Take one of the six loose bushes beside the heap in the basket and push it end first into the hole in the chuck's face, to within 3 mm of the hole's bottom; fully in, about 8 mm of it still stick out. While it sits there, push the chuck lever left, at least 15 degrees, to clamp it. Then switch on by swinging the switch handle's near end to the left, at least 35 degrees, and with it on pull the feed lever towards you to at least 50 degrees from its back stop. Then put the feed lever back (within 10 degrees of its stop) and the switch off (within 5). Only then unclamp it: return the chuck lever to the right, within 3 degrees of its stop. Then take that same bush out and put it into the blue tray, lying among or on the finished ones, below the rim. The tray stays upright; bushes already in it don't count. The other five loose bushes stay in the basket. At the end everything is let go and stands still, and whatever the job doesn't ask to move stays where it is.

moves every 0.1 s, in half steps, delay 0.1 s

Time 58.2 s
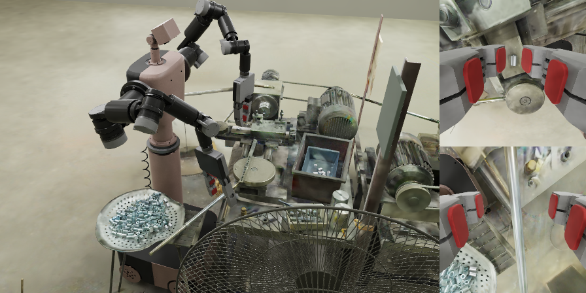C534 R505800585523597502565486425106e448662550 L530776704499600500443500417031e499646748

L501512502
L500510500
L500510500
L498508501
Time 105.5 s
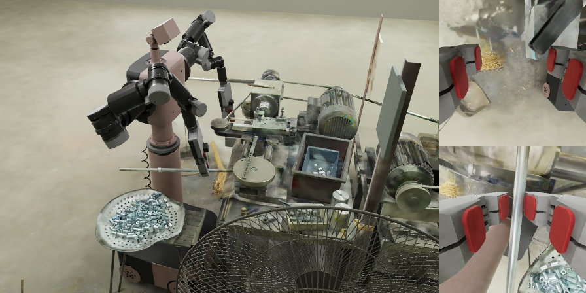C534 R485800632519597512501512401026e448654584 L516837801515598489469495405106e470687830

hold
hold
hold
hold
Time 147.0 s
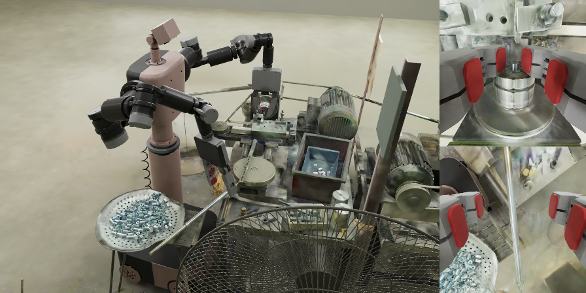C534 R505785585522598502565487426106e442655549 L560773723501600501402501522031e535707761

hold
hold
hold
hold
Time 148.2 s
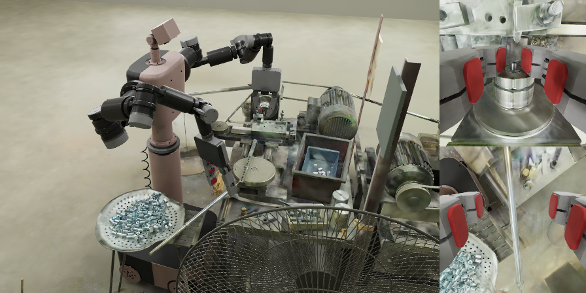C534 R505785585522598502565487426106e442655549 L560774723501600501403501522029e535707761

hold
hold
hold
hold
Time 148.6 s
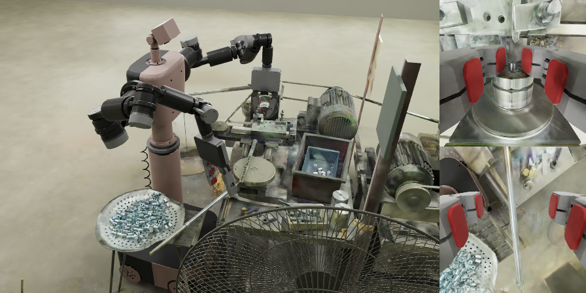C534 R505785585522598502565487426106e442655549 L559774724501600501403501522030e535708762

hold
hold
hold
hold
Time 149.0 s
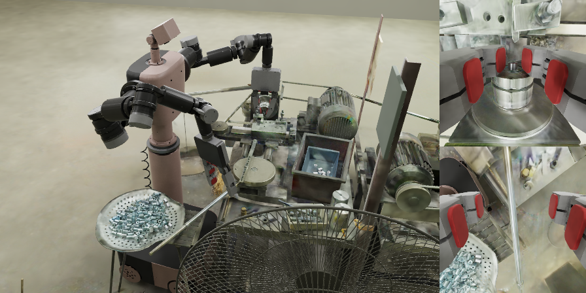C534 R505785585522598502565487426106e442655549 L559774724501600501403501522031e535708762

hold
hold
hold
hold
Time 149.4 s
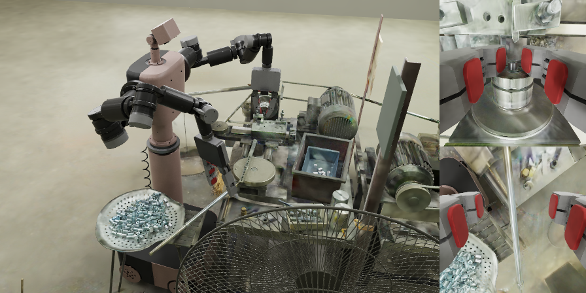C534 R505785585522598502565487426106e442655549 L559774724501600501403501522031e535708762

hold
hold
hold
hold
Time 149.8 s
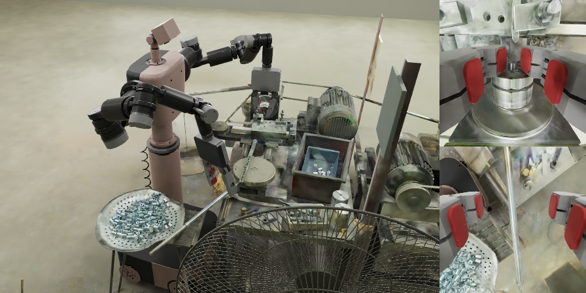C534 R505785585522598502565487426106e442655549 L559774724501600501403501522029e535708762

hold
hold
hold
hold
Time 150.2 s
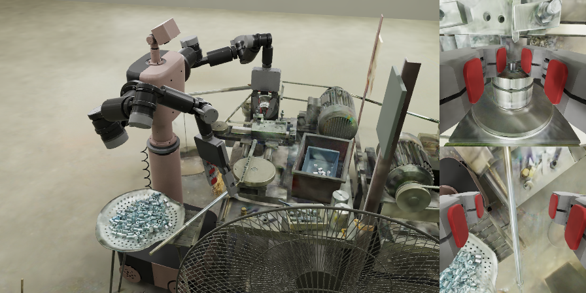C534 R505785585522598502565487426106e442655549 L559774724501600501403501522029e535708762

hold
hold
hold
hold
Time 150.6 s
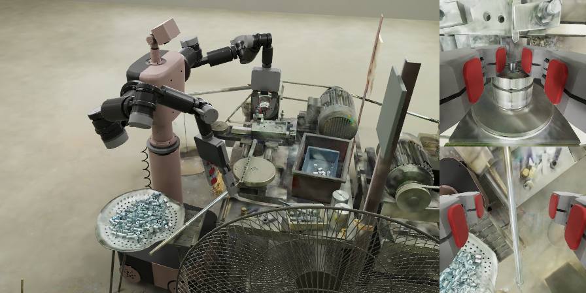C534 R505785585522598502565487426106e442655549 L559774724501600501403501522030e535708762

L502500499
hold
hold
hold
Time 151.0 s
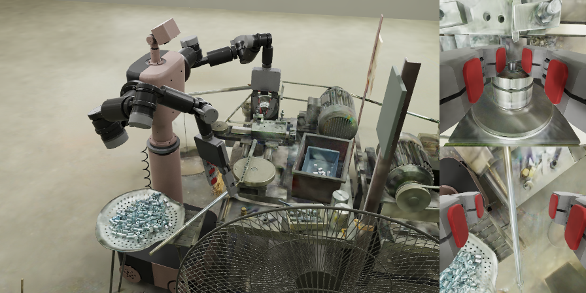C534 R505785585522598502565487426106e442655549 L559774724501600501403501522031e535708762

hold
hold
hold
hold
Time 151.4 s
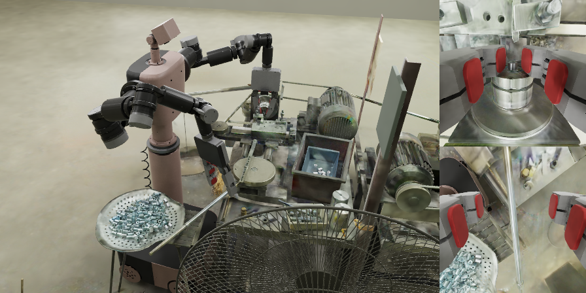C534 R505785585522598502565487426106e442655549 L559774724501600501403501522031e535708762

hold
hold
hold
hold
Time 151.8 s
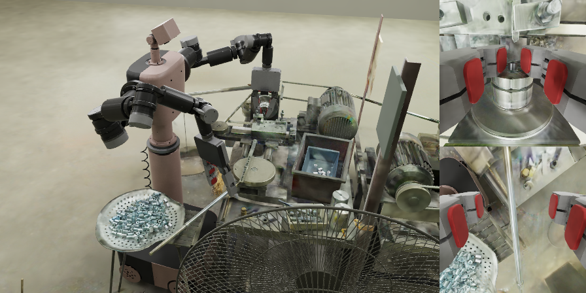C534 R505785585522598502565487426106e442655549 L559774724501600501403501522029e535708762

hold
hold
hold
hold
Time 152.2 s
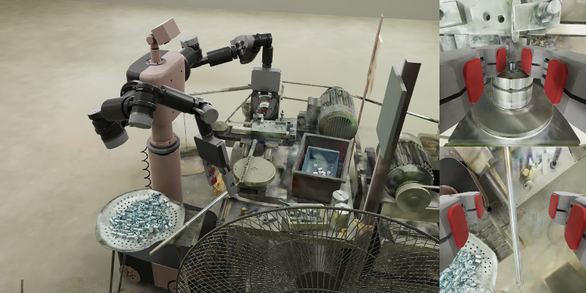C534 R505785585522598502565487426106e442655549 L559774724501600501403501522029e535708762

hold
hold
hold
hold
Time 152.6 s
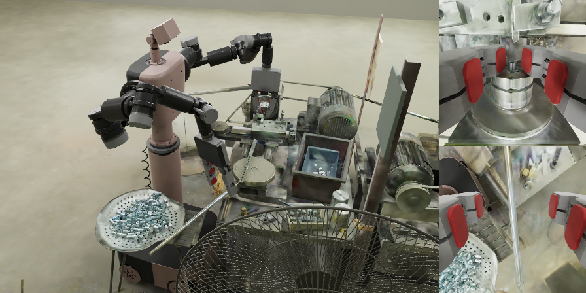C534 R505785585522598502565487426106e442655549 L559774724501600501403501522030e535708762

hold
hold
hold
hold
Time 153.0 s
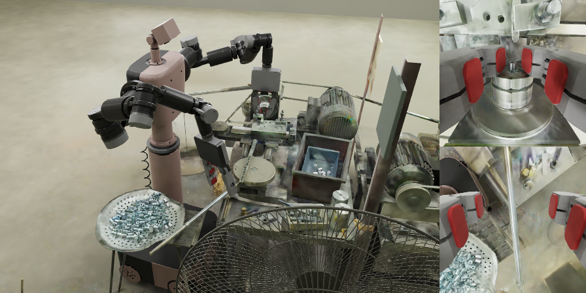C534 R505785585522598502565487426106e442655549 L559774724501600501403501522031e535708762

hold
hold
hold
hold
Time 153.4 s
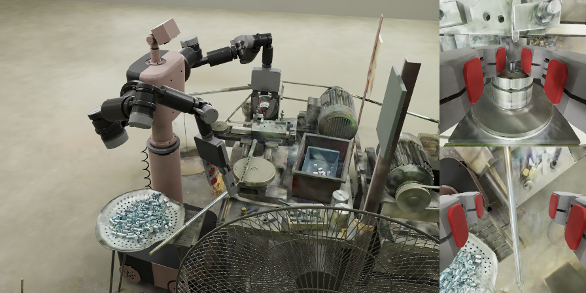C534 R505785585522598502565487426106e442655549 L559774724501600501403501522030e535708762

hold
hold
hold
hold
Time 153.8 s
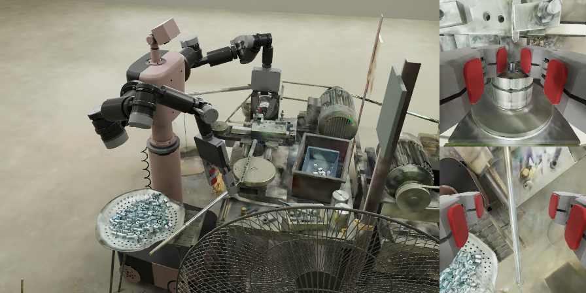C534 R505785585522598502565487426106e442655549 L559774724501600501403501522029e535708762

hold
hold
hold
hold
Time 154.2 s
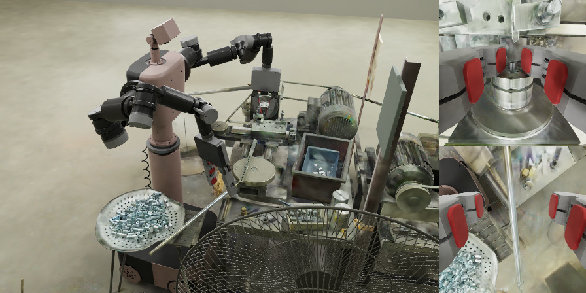C534 R505785585522598502565487426106e442655549 L559774724501600501403501522029e535708762

hold
hold
hold
hold
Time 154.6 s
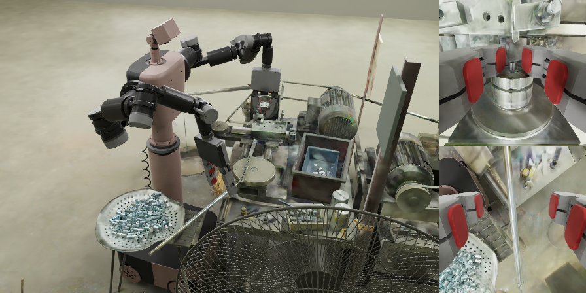C534 R505785585522598502565487426106e442655549 L559774724501600501403501522031e535708762

hold
hold
hold
hold
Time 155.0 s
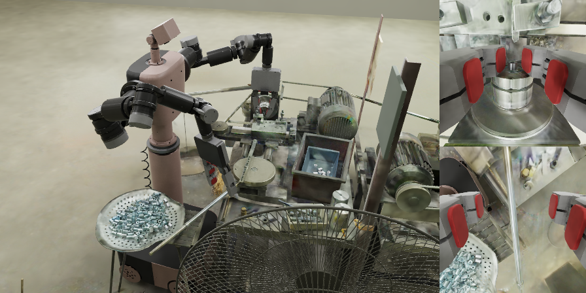C534 R505785585522598502565487426106e442655549 L559774724501600501403501522031e535708762

hold
hold
hold
hold
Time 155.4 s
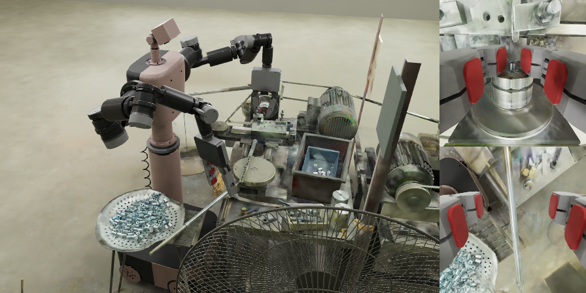C534 R505785585522598502565487426106e442655549 L559774724501600501403501522030e535708762

hold
hold
hold
hold
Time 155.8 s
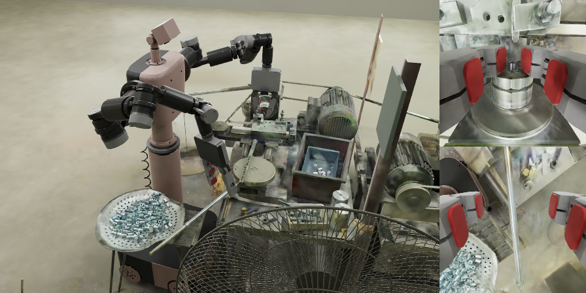C534 R505785585522598502565487426106e442655549 L559774724501600501403501522029e535708762

hold
hold
L502500499500500500495
hold
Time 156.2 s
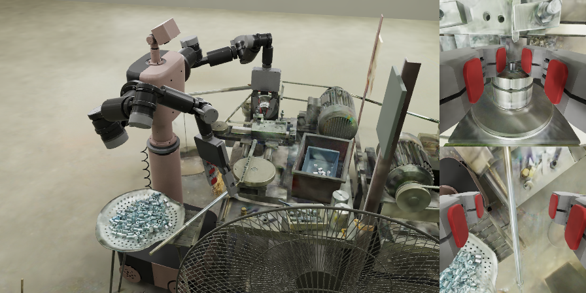C534 R505785585522598502565487426106e442655549 L559774723501600501403501522027e535708762

hold
hold
hold
hold
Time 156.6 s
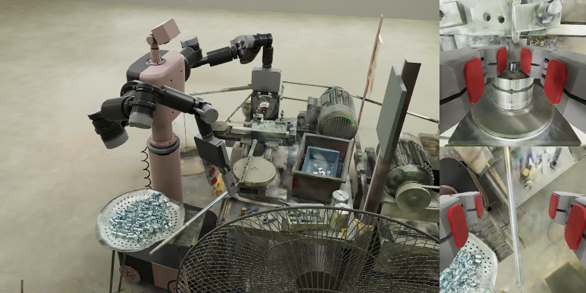C534 R505785585522598502565487426106e442655549 L559774723501600501403501522027e535708762

hold
hold
hold
hold
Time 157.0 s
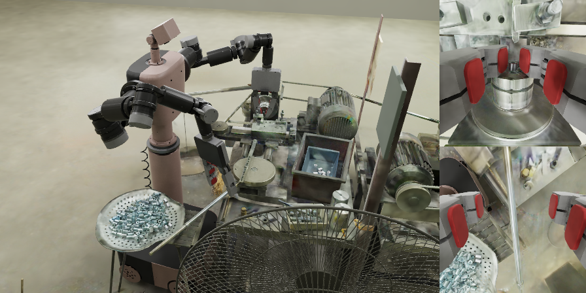C534 R505785585522598502565487426106e442655549 L559774723501600501403500522025e535708762

hold
hold
hold
hold
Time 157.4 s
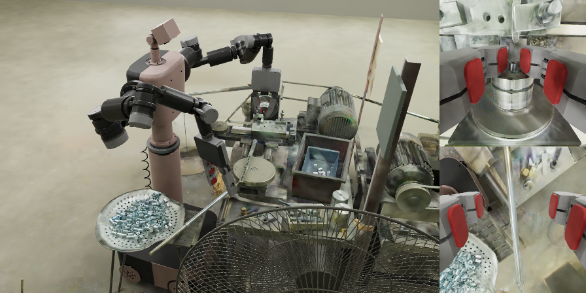C534 R505785585522598502565487426106e442655549 L559774723501600501403500522025e535708762

hold
hold
hold
hold
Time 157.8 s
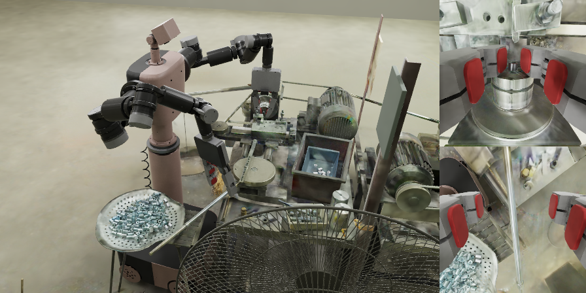C534 R505785585522598502565487426106e442655549 L559774723501600501403500522027e535708762

hold
hold
hold
hold
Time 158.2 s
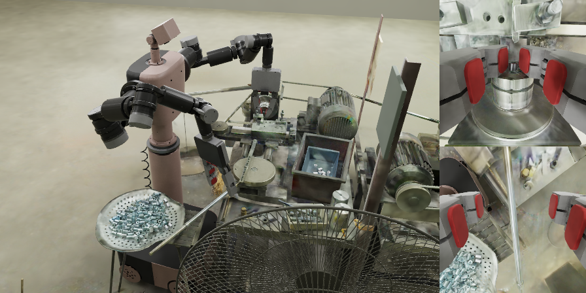C534 R505785585522598502565487426106e442655549 L559774723501600501403500522025e535708762

hold
hold
hold
hold
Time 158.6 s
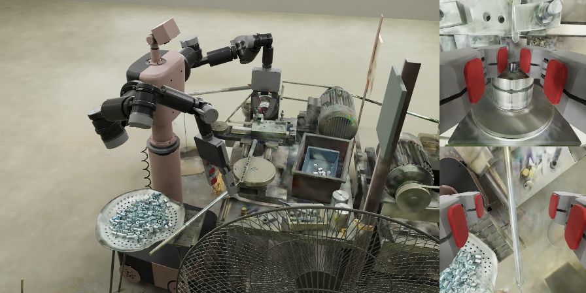C534 R505785585522598502565487426106e442655549 L559774723501600501403500522025e535708762

hold
hold
hold
hold
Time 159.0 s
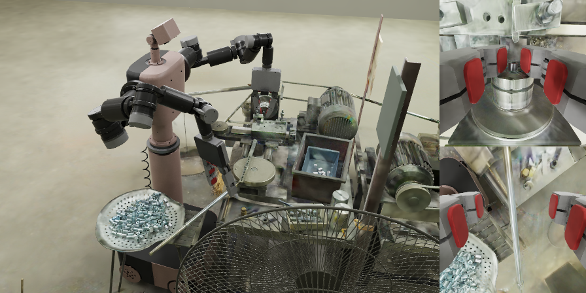C534 R505785585522598502565487426106e442655549 L559774723501600501403500522027e535708762

hold
hold
hold
hold
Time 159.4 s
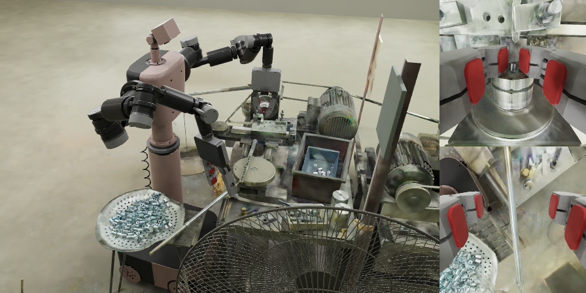C534 R505785585522598502565487426106e442655549 L559774723501600501403500522025e535708762

hold
hold
hold
hold
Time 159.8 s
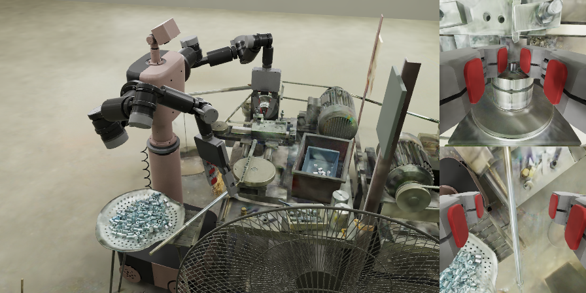C534 R505785585522598502565487426106e442655549 L559774723501600501403500522025e535708762

hold
hold
hold
hold
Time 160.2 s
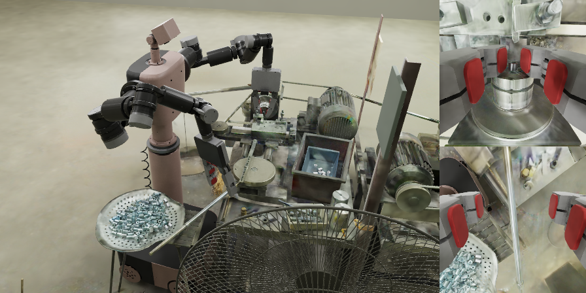C534 R505785585522598502565487426106e442655549 L559774723501600501403500522027e535708762

hold
hold
hold
hold
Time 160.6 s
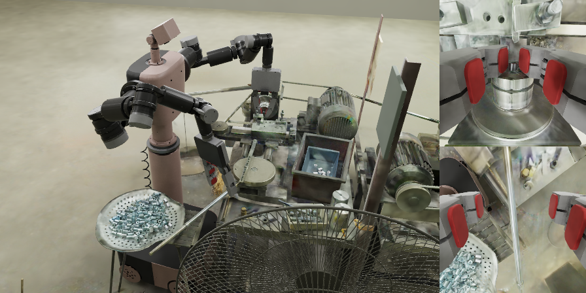C534 R505785585522598502565487426106e442655549 L559774723501600501403500522025e535708762

hold
hold
hold
hold
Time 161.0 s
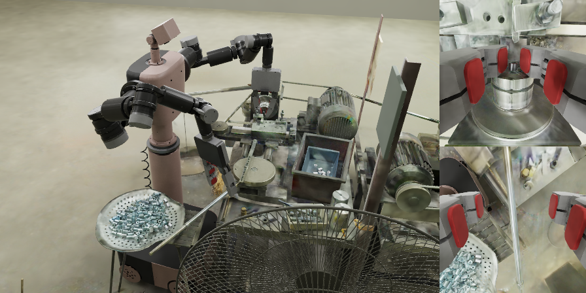C534 R505785585522598502565487426106e442655549 L559774723501600501403500522025e535708762

hold
hold
hold
hold
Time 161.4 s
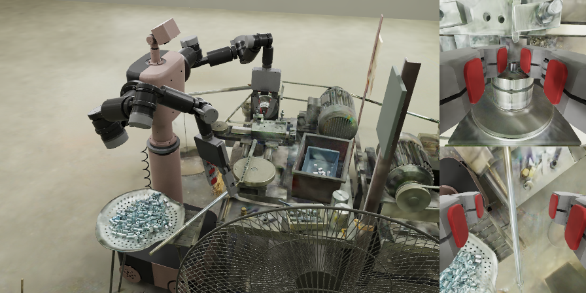C534 R505785585522598502565487426106e442655549 L559774723501600501403500522027e535708762

hold
hold
hold
hold
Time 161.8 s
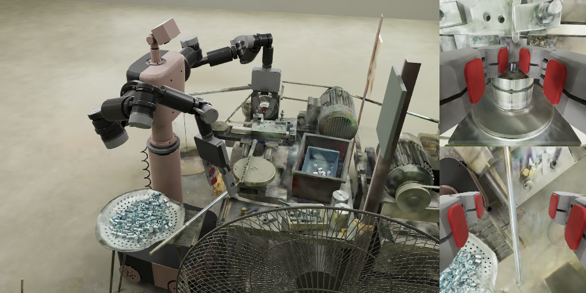C534 R505785585522598502565487426106e442655549 L559774723501600501403500522025e535708762

hold
hold
hold
hold
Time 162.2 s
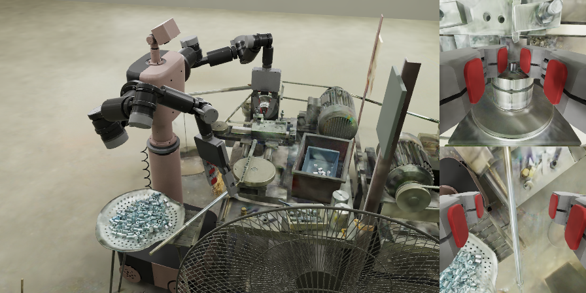C534 R505785585522598502565487426106e442655549 L559774723501600501403500522025e535708762

hold
hold
hold
hold
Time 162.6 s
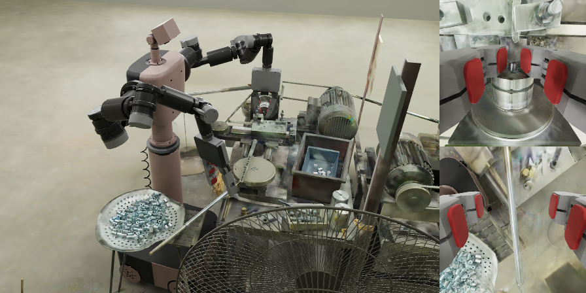C534 R505785585522598502565487426106e442655549 L559774723501600501403500522027e535708762

hold
L500500500500500500495
L500500500500500500495
L500500500500500500495
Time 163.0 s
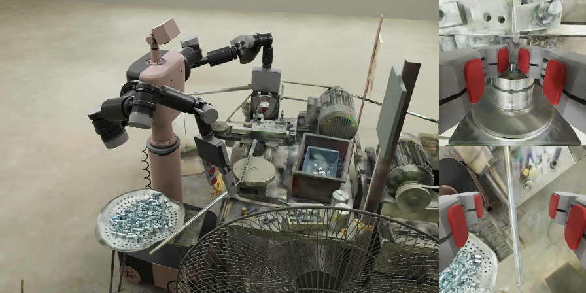C534 R505785585522598502565487426106e442655549 L559774723501600501403501522020e535708762

L498500501500500500495
hold
hold
hold
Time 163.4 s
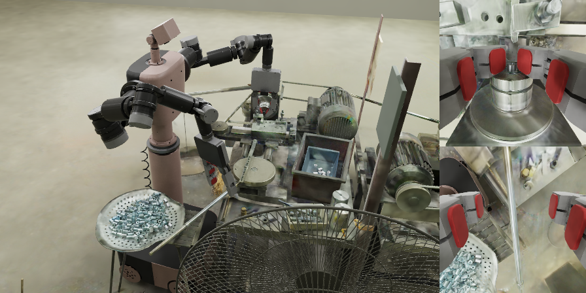C534 R505785585522598502565487426106e442655549 L559775723500600501403500523014e535708762

hold
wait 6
L498500501500504500500
L497500499500508500500
L497500499500510500500
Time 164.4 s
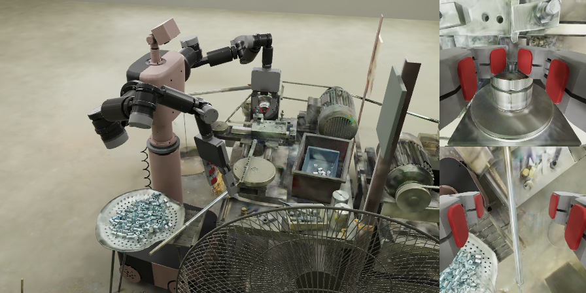C534 R505785585522598502565487426106e442655549 L559774723501600501403500524014e535708762

L496500501502512499500
L497500499500508500500
L500500494
L500500494
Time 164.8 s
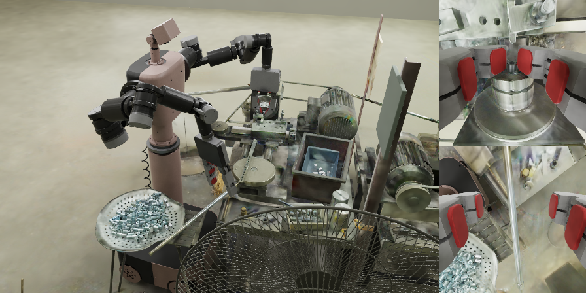C534 R505785585522598502565487426106e442655549 L559774723501600501404501529014e535708762

L500500494
L501500496
L499500496
L499500496
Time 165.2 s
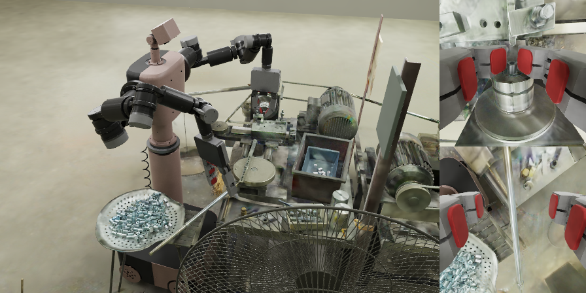C534 R505785585522598502565487426106e442655549 L558774722501600501404500530014e535707761

L499500496
L499500496
L499500496
L499502496
